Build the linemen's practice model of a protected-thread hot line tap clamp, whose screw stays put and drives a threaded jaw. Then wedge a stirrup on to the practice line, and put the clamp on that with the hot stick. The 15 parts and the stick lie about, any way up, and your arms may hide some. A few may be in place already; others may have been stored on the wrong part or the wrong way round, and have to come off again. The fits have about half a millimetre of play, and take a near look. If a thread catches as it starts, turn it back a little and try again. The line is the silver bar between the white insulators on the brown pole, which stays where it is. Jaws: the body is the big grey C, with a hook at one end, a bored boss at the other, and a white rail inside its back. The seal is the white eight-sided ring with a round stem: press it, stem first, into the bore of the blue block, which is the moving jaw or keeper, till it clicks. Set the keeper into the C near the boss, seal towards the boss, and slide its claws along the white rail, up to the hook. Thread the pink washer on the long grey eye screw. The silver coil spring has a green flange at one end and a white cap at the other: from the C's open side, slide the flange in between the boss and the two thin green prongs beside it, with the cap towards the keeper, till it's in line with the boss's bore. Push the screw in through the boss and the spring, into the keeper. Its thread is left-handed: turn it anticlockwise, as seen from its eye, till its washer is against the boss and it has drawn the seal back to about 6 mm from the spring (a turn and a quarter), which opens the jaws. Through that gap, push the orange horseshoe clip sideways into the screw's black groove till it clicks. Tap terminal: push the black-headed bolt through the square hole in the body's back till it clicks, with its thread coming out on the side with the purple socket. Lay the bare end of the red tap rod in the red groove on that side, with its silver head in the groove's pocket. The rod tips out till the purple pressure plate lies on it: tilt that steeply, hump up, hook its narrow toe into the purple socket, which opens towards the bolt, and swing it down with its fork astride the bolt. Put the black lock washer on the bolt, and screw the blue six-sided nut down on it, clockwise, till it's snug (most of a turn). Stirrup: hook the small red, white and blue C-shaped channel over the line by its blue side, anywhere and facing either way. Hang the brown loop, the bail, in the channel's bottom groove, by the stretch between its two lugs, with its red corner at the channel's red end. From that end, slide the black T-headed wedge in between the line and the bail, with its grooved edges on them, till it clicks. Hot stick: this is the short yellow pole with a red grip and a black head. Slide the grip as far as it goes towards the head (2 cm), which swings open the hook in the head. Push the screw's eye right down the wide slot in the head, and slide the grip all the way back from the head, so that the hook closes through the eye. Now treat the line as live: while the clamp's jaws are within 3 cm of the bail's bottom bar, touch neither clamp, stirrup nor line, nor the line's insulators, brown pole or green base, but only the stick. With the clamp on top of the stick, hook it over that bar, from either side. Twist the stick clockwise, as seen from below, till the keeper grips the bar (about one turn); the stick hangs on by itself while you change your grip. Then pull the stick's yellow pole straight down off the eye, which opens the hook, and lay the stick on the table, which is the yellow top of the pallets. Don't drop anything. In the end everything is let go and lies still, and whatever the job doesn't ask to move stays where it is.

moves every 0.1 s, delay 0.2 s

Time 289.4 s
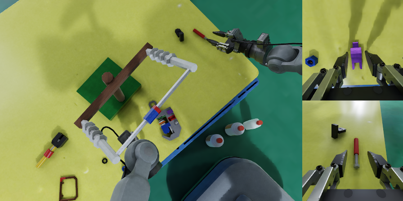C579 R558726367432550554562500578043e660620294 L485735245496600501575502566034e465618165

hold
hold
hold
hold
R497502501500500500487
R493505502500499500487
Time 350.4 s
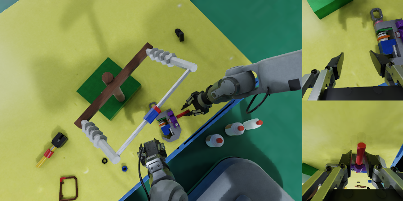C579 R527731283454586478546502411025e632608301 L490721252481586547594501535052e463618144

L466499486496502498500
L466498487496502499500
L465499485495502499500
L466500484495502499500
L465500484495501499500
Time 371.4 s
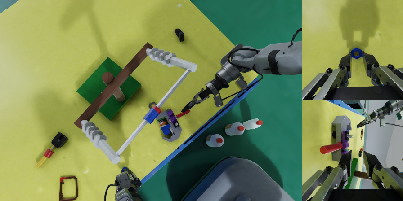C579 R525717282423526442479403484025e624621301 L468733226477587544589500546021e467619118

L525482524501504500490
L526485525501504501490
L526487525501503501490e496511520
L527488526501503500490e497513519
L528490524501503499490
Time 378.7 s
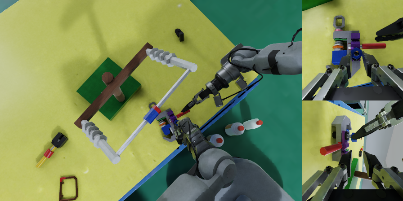C579 R525717282423526442479403484025e624621301 L521722272477586546588498548021e474640175

L499497498500517501490
L498496498500509500490
L498495497
L502496499
L501498500
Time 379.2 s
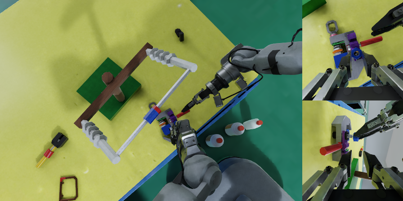C579 R525717282423526442479403484025e624621301 L520721271488586549596498527021e469633168

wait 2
L501500501
L501500501501500501490
L501501501
L502503499
L502504498
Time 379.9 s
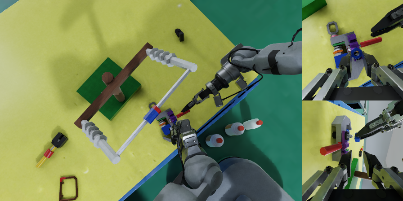C579 R525717282423526442479403484025e624621301 L520720271487586550596499527021e469633168

L502504499500500501490
L502504499500497501490
L502504498500494500490
L502504499500493499490
L502502500500492500490
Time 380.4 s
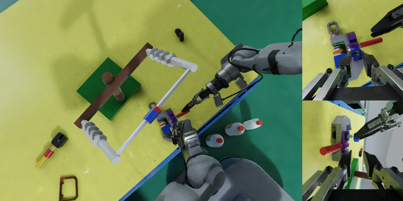C579 R525717282423526442479403484025e624621301 L520721271485585550596500530021e470634169

L502502500500492500490
L503502500500493499490
L501502500500493499490
L501502501500493500490
L502502501500492500490
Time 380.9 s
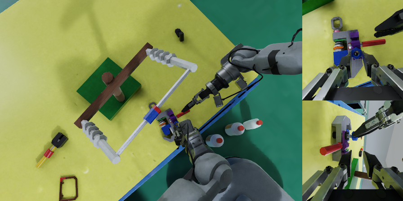C579 R525717282423526442479403484025e624621301 L520721270478585548591500542021e472638173

L502502501500492499490
L502503500499493499490
L502503499499493500490e505497513
L502504499500493500490e504495514
L501504499500493500490
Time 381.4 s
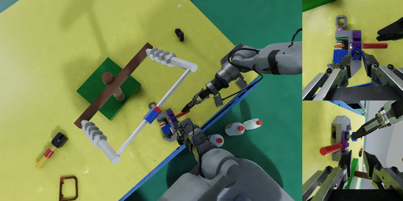C579 R525717282423526442479403484025e624621301 L520722271472585544584500555021e475641177

L500504498499496500490
L500504498
L499502499
hold
hold
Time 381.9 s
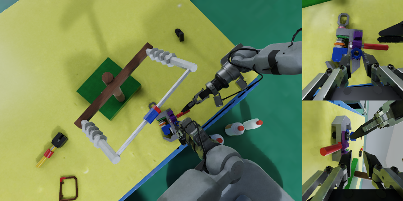C579 R525717282423526442479403484025e624621301 L521722271469585542579499561021e476640180

hold
L501501499500507500490
L501502499499515500490
L499501498499518501490
L499501498500518501490
L499502497500517500490
L499502497499517500490
L499502498499517501490
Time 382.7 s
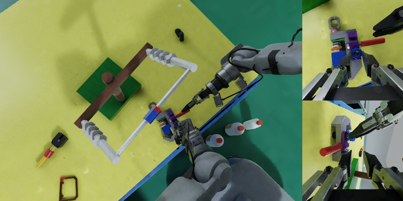C579 R525717282423526442479403484025e624621301 L521723271481585549593500537021e472635174

L498502498499518501490
L498502497499518500490
L497502498500517500490
L497502498500517501490
L497502498499517501490
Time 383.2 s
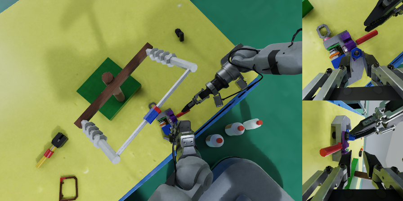C579 R525717282423526442479403484025e624621301 L521723271498585552600500504021e467626167

L497502498499517500490
L497502498499517500490
L496502499499517501490e499474507
L496502499500518501490e500472511
L496502499500518501490
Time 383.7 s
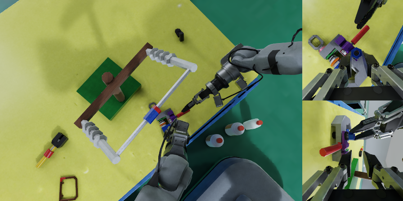C579 R525717282423526442479403484025e624621301 L521723271515585550596500472021e465618164

L496502499499517501490
L497502500500517501490
L497502500500517501490
L497502500499517501490
L497502500500518501490
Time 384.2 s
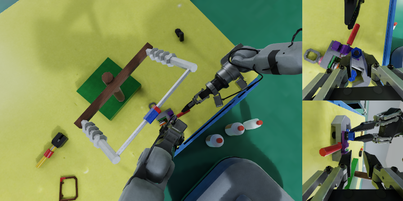C579 R525717282423526442479403484025e624621301 L521723270530585542581500442021e466609170

L497501500500518500490
L496501500499517500490
L496502501500517501490
L497502502500518501490
L497501501500518501490
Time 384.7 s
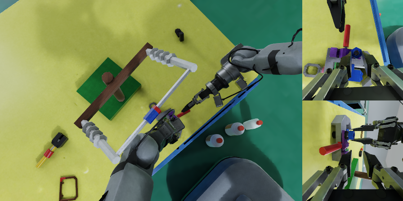C579 R525717282423526442479403484025e624621301 L521724270543585530557500418021e469606177

L497501502500517501490
L497502501500517501490e508509516
L497502502500518501490e508512516
L499501503500509500490
L499501503
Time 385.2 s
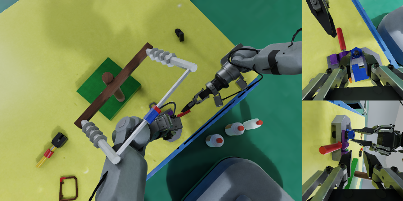C579 R525717282423526442479403484025e624621301 L520724270549586514527500404021e473606186

hold
hold
L500501500500500500516
L500501500500500500516
L500501500500500500513
L500500501
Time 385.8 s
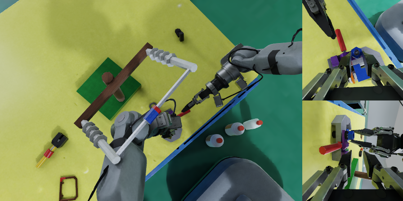C579 R525717282423526442479403484025e624621301 L520724270550586511522500402027e474608188

hold
hold
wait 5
L500499500500493500500
L500499499500486500500
L502499496499483500500
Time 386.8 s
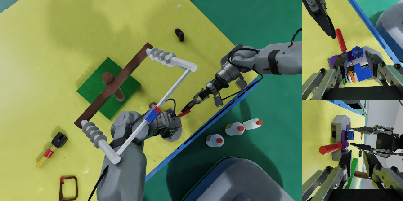C579 R525717282423526442479403484025e624621301 L520724271549586513524500403035e473608188

L504498497499483500500
L505497498500484500500
L504497498500484500500
L504497497499484499500e492508479
L505498497499484499500e493511480
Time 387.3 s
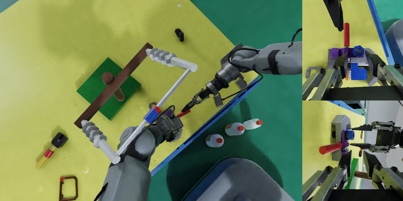C579 R525717282423526442479403484025e624621301 L520725271542587527553500415035e469608179

L506499498500483499500
L507498498500483499500
L505499497500483499500
L505499497501483500500
L505499497501482500500
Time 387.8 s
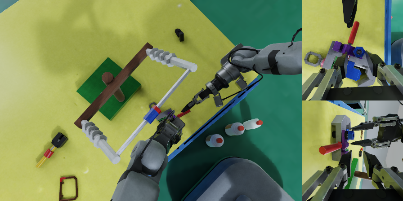C579 R525717282423526442479403484025e624621301 L520724271531587538578500437035e466612170

L507499497500482499500e499503496
L506499497500483499500e500500502
L504500497500483501500
L504501497500482500500
L507500497501483499500
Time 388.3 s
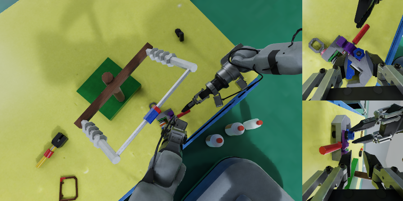C579 R525717282423526442479403484025e624621301 L519724271515587548595501468035e465616166

L506499498501483500500e503507509
L507500498500483499500e504506513
L505500498500483500500
L503501498500482500500
L507500499500483500500
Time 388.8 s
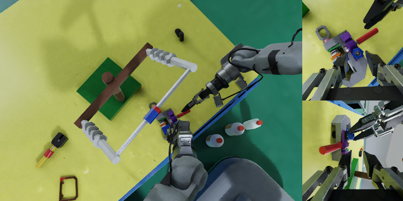C579 R525717282423526442479403484025e624621301 L520724270498586551600502502035e467622169

L505500500501482500500
L506500500501482499500e511525512
L505501499500482499500e512524513
L505500500500482500500
L503500501500482500500
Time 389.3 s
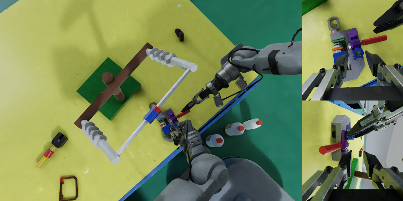C579 R525717282423526442479403484025e624621301 L520724270480586547593502536035e471632175

L503501500500482500500
L501501500501482500500
L503501500500490499500
Le502497506
Le499494504
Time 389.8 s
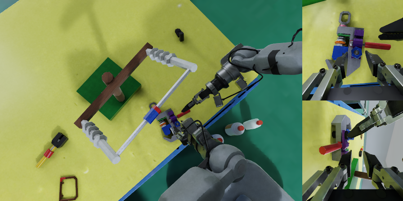C579 R525717282423526442479403484025e624621301 L522724270466585539577502563035e478640184

hold
hold
hold
hold
hold
hold
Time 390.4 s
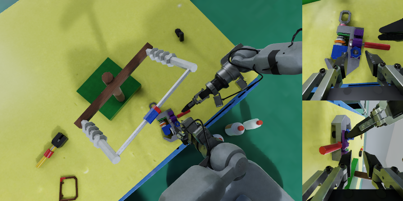C579 R525717282423526442479403484025e624621301 L522724270465586539577502564035e479639185

hold
L499500501501499499500
L498501501502499498500
L498501500
Le499494502
Le499494504
hold
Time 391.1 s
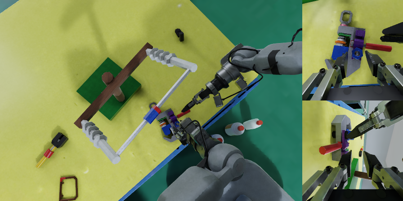C579 R525717282423526442479403484025e624621301 L521724270466586539576500565035e478639184

hold
L501499499500500500465
L500499500500500500465
L500500500500500500478
L500500500500500500481
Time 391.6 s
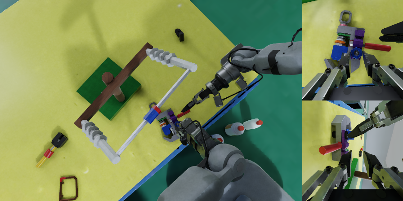C579 R525717282423526442479403484025e624621301 L521724271466585540576499565022e478638185

L500500500500500500481
L500500500500500500481
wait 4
L500500500500508500490
L500500500500516500490
L497501498499518501490
L498500498499519501490
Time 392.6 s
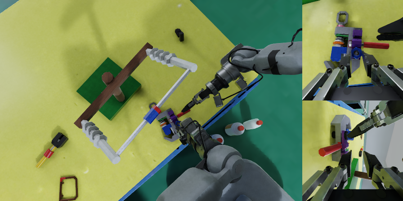C579 R525717282423526442479403484025e624621301 L522724271470585543581499559021e476636183

L498500498500519500490
L497500498500518500490
L497501498500518501490
L497501498500518501490
L497501498499518500490
